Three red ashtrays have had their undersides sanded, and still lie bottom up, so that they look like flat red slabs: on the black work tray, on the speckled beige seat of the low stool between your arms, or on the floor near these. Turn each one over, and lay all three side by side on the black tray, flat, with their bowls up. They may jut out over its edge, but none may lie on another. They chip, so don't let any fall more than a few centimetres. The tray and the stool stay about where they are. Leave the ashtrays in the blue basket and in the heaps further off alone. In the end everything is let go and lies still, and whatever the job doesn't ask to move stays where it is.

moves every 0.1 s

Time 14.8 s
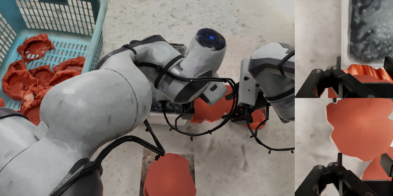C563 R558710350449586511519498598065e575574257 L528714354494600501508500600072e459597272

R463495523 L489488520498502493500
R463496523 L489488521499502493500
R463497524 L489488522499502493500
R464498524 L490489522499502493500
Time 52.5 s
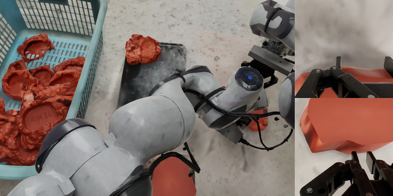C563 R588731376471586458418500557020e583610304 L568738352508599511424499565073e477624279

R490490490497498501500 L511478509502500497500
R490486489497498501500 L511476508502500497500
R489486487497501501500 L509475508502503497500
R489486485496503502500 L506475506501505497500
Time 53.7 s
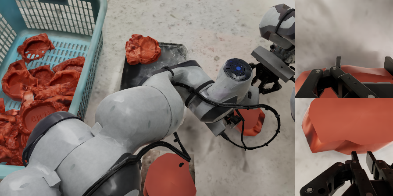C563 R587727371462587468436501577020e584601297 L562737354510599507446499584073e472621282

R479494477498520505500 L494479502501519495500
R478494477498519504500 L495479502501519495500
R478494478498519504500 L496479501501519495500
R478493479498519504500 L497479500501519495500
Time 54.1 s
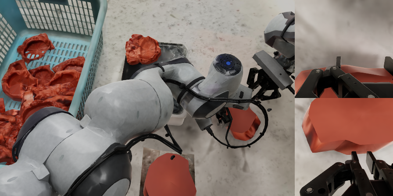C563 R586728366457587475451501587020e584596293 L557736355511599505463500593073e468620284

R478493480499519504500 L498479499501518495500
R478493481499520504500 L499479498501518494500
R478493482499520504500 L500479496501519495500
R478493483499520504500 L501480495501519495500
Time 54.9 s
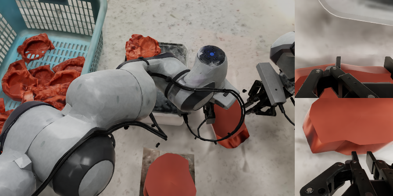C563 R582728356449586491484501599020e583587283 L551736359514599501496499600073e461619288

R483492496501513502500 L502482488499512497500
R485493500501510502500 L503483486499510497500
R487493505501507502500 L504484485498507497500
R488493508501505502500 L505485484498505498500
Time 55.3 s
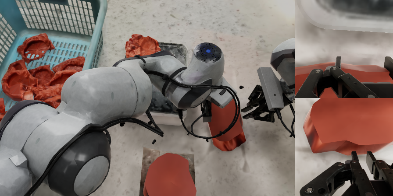C563 R580728352448586494492502600020e582585280 L550735360515599501504499600073e459618289

R489493511501504502500 L506485483498503498500
R490493512502503502500 L506486483498503498500
R490493513502503502500 L507486483498503498500
R490494511 L506486485498502498500
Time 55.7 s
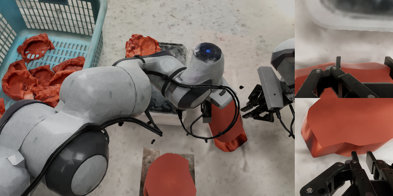C563 R580727353448585496494501600020e582585279 L550734358515599500506500600073e459618289

R491495509 L506487488
R491496508 L506490490
R492497507 L507491491
R492497507 L507492491
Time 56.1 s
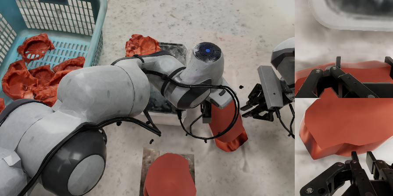C563 R580727353448585496494501600020e582585279 L550733357515599499506500600073e458617289

R492497507 L507493492
R492497507 L507493492
R492497507 L507492492
R492497507 L507492492
R492497507 L507492492
R492497507 L507492492
R492497507 L508492492
R492497507 L508492492
R492497507 L508492492
R493499506 L509493491
R494500505 L509493490
R496503503 L511494488
R498506501 L513496487
R500509499 L515496485
R502511498 L517497484
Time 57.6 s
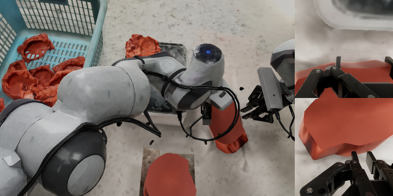C563 R580728352448585496495501600020e582585279 L550734356515599498507501600073e458617289

R503511499 L518497485
R504512500 L519497486
R508509502 L513496488
R511507503 L507495491
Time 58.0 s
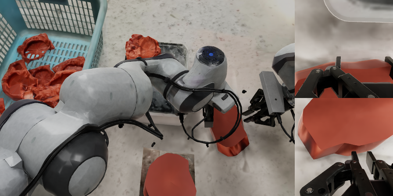C563 R582729350448585496495501600020e583585279 L552734354515599498508501600073e459616288

R518503504 L500488493
R525499504 L494482494
R529489504 L493469494
R533480505 L491459494
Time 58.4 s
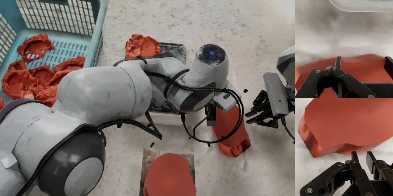C563 R584729349447584496496502600020e584585279 L554729354518598500508499600073e458614287

R534472506504496501500 L491460496500504502500
R534467505507493501500 L491466497499510504500
R528471503514483503508 L494481503501523507500
R522478501520476505508 L498494511502533509500
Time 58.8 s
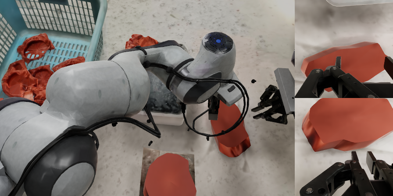C563 R587721350443582499488493599024e585583276 L554718354516599500521496598073e457610285

R516486499526469507514 L503504520503540510507
R512492500529467509507 L509511526504543510507
R508495503531466511513 L514516529504544509510
R506496505532466512507 L517519529504544509500
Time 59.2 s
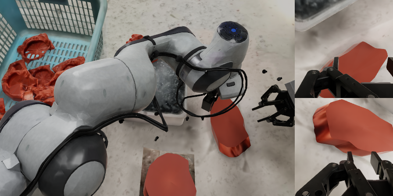C563 R586717347435576499459465584038e588582274 L555716360506600502561495579082e460616287

R507498507532466512513 L517519529504544509507
R508499509532466513507 L516517529504543510500
R508501511532466513513 L513515524503536508505
R508502512532466513507 L510513520503528507500
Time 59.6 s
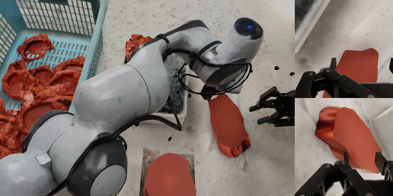C563 R584715345426568497442440555048e591584275 L559718367500600505586497550087e467627288

R509503512532467513513 L505512514501517505500
R509503510532466513507 L501510509500509504500
R510503508531466512513 L498508505500504503500
R511504506531465512506 L496507503500502503500
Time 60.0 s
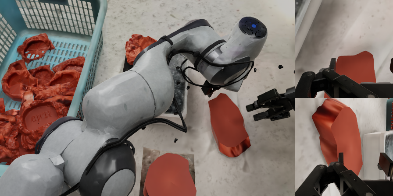C563 R579713346418557490443418507065e595588281 L561720370500600507592498539088e471634288

R514505504525470509509 L495507501500502503500
R516506504520476506500 L496507501500502503500
R519507503512485503500 L497507501
R521507503507491501500 L498506501
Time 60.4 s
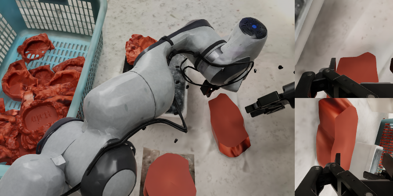C563 R578713346417553483451415480071e597591284 L560721370498600506593500537088e471635288

R522507502503494500500 L499504501
R522507501502496499500
R522507501502496499500
R521508501501497499500 L499498500
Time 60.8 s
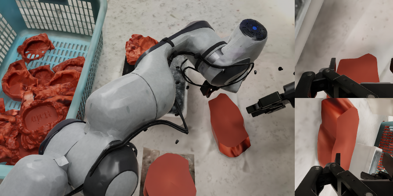C563 R579713346417553481451416477071e598592284 L560722370497600507593500537088e472636288

R519507502 L499498500
R513505503
R506503503
R501501502
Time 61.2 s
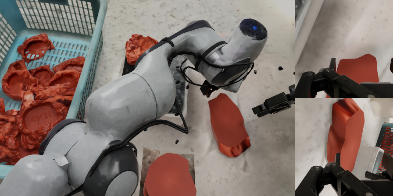C563 R584715347417553481452416477071e600594286 L560722370497600507593500537088e472636288

R497499501
R497498500
R498498499
R499498498
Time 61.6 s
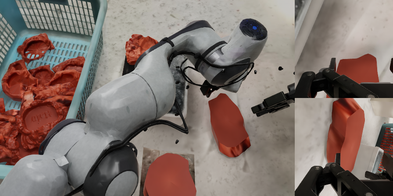C563 R583715347417553480452416476071e600595286 L560722370497600507593500537088e472636288

R500498498
R500498498
R500498498
R500498498
R500498498
R499499498
R499500498
R499500497
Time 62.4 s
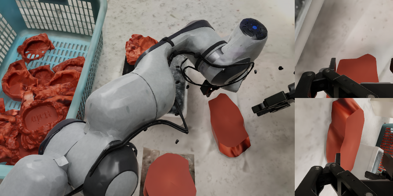C563 R583715347418553480452416476071e600594286 L560721370497600507593500537088e472636288

R499501498
hold
hold
hold
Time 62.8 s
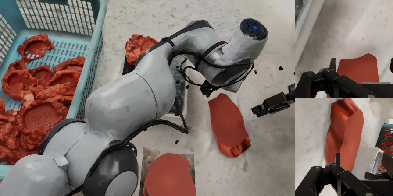C563 R583715347418553480451416476071e600594286 L560721370497600507593500537088e472636288

hold
hold
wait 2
L501505501
L501511501499501500500
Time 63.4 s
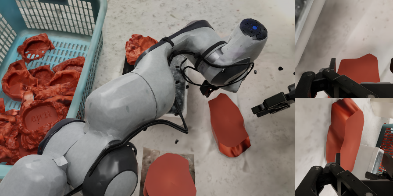C563 R583715347418553480451416476071e600594286 L559721370496600507593501537088e471636288

L501521501499503499500
L501531502500505499500e502518502
L503537503500506499500
L504540504500506498500
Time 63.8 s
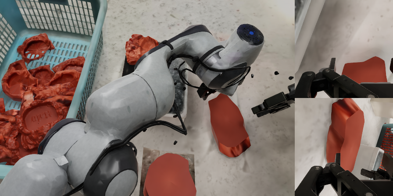C563 R583715347418553480451416476071e600594286 L558727369495600506594502533088e471637288

L506535504500504498500
L507529503501503498500
L509520501501501498500
L510514500502501498500
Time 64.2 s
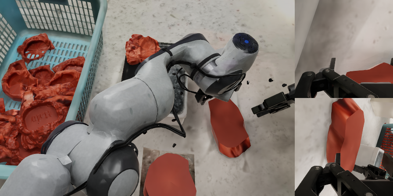C563 R583715347418553480451416476071e600594286 L558735369496600505595503531088e471641289

L511509497502501498500
L511507494
L510506493
L509504494
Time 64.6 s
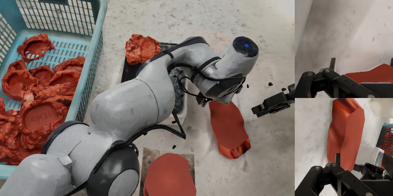C563 R583715347418553480451416476071e600594286 L559737367496600505596502530088e472641289

L507502496501499499482
L506500498501499499482
L506500499501499499483
L506500499
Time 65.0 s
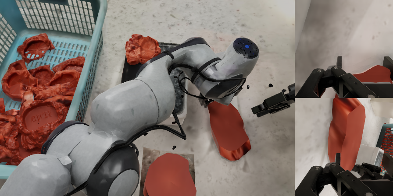C563 R583715347418553480451416476071e600594286 L559737367497600505596502529070e472641289

L506501499
L506501499
L505501499
L504501499
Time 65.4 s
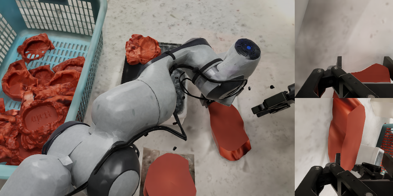C563 R583715347418553480451416476071e600594286 L560736367497600506595501530070e472641289

L502501500
L501502501
L500502501
L500502501500499499484
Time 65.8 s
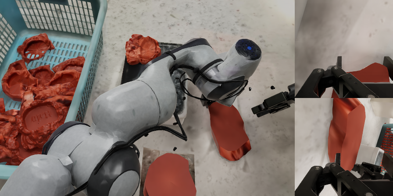C563 R583715347418553480451416476071e600594286 L561736366497600506595501530070e472641289

L500502501500499499484
L500502501500500499485
L498502501
L499501501
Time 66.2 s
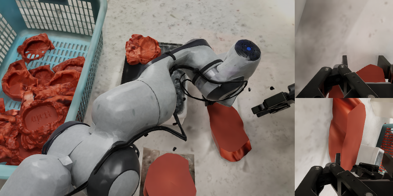C563 R583715347418553480451416476071e600594286 L561737367498600507595500531054e472641289

hold
hold
hold
hold
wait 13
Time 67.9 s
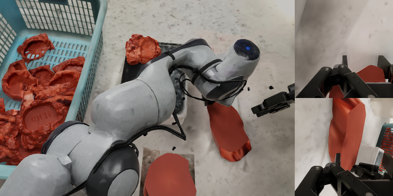C563 R583715347418553481451416476071e600594286 L561737367498600506595500530054e471640289

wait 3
L498499500500499500500
L497499500
L495497500500497500521
L493495499500496501521
L492493499500495501532
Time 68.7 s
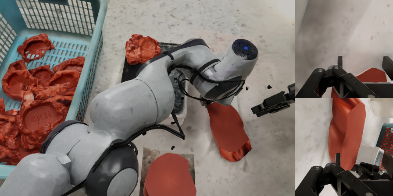C563 R583715347418553481451416476071e600594286 L560737367498600506595500531072e471640289

L491491498500494501519
L493491495500495501513
L495491493500496501500
L498492489500496500500
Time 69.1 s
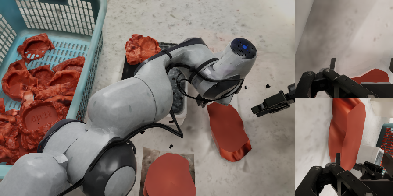C563 R583715347418553481451416476071e600594286 L559737367498600506595500532088e470639290

L500493486500496500500
L500494485500497501500
L500494484500497501500
L500494485501497501500
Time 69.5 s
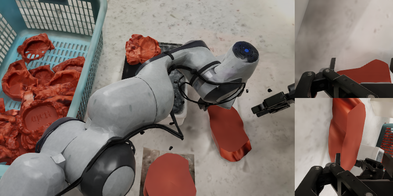C563 R583715347418553481451416476071e600594286 L560737364498600506595500532088e470637289

L500494486501497501500
L498494490501497501500
L497493493501497501500
L496493496501496501500
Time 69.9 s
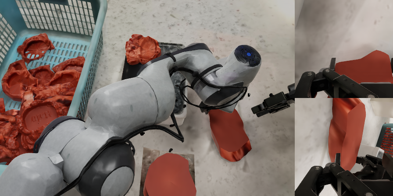C563 R583715347418553481451416476071e600594286 L561737361499600505595500532088e470635289

L496494498501496501500
L495494499501496501500
L495494499501497501500
L496495499501497501500
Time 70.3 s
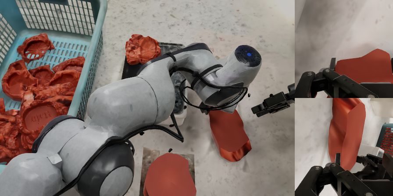C563 R583715347418553481451416476071e600594286 L561736361498600506594500534088e469634289

L496496500
L498498500
hold
hold
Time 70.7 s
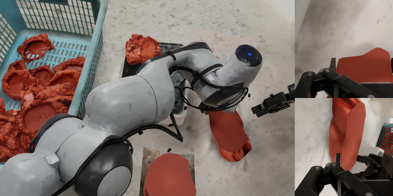C563 R583715347418553481451416476071e600594286 L560735360498600506593500536088e469632289

L500502501
hold
hold
hold
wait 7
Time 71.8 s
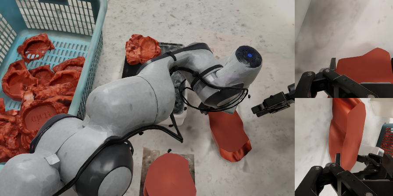C563 R583715347418553481451416476071e600594286 L560735360497600506594500535088e469632289

hold
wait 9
L500501500500500500494
L500501500500500500494
L500501500500500500494
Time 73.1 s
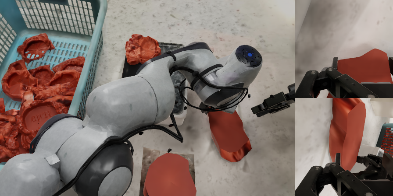C563 R583715347418553481451416476071e600594286 L560735361498600507594500535082e469632289

hold
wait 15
L501499500500500500494
L501499500500500500494
L501499500500500500495
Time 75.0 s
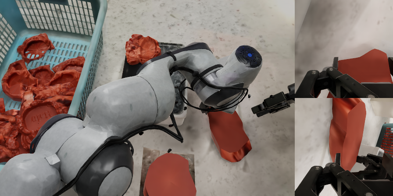C563 R583715347418553481451416476071e600594286 L560735361497600507594500535081e469632289

hold
hold
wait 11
L499500500500500501490
hold
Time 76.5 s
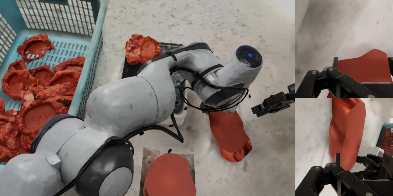C563 R583715347418553481451416476071e600594286 L560735361497600507594500535080e469632288

hold
hold
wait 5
L499499500501500498490
L499498500502500497490
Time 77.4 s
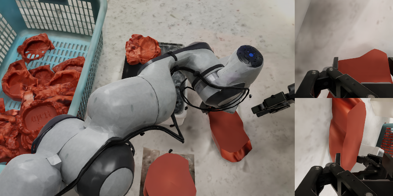C563 R583715347418553481451416476071e600594286 L560735361497600507593500535080e469632288

L498495500503500494490
L496493498505500492490
L492490496506499491490
L488487492507499490490
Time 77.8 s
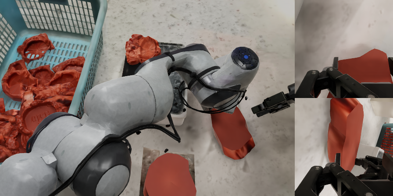C563 R583715347418553481451416476071e600594286 L563734363505599512593491536080e467630289

L485485489508499489490
L482484487508499488490
L480483485508499488490
L478483485508499489490
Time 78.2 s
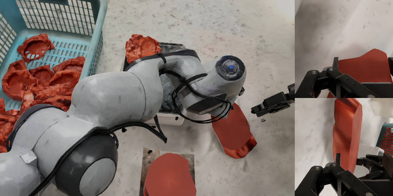C563 R583715347418553481451416476071e600594286 L563731363517596521591477535080e462622289

L477483485508499489490
L477483484507499490490
L478485484507499490490
L478486484506499491490
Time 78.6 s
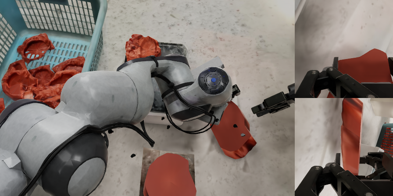C563 R583715347418553481451416476071e600594286 L561728362527592529587464533080e458615288

L479487485505499492490
L480489485504499494490
L483491487503499497490
L485492487
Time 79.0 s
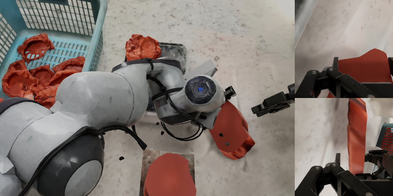C563 R583715347418553481451416476071e600594286 L559727361532589533584457533080e457612286

L487493488
L488493489
L489494490
L488494490
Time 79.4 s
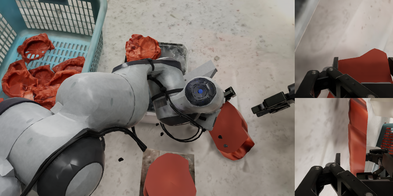C563 R583715347418553481451416476071e600594286 L558726361532588534584457532080e457610285

L489494490
L491496490
L493499491
L497502494
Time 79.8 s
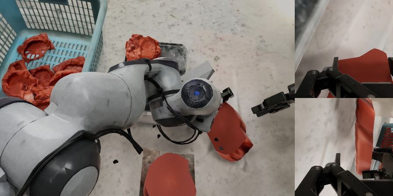C563 R583715347418553481451416476071e600594286 L556724359532588535584457532080e456607284

L499504497
L501504500
L502504502
L503502503
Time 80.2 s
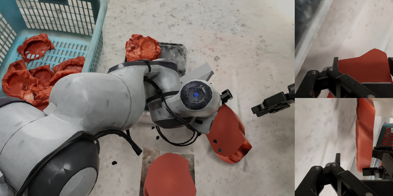C563 R583715347418553481451416476071e600594286 L555724358531589534584457533080e456607283

L503502503
L503502503
L503502503
L503502503
L504502503
L504502502
L504502502
L504501501
L503500501
